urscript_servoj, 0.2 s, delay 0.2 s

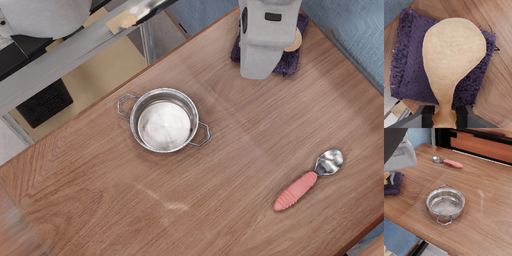R joints 25 14 9 -162 -18 166 49, 254 193 43, -11 -11 -99, 74 -68 0, 21. Camera 515 -141 780, -25 22 -94, 65 76 0
servoj([0.4278, 0.2386, 0.1513, -2.8274, -0.3183, 2.9009, 0.8524])
rq_move(188)

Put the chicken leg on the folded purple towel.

servoj([0.4332, 0.2389, 0.1445, -2.8313, -0.3475, 2.9198, 0.8712])
rq_move(116)
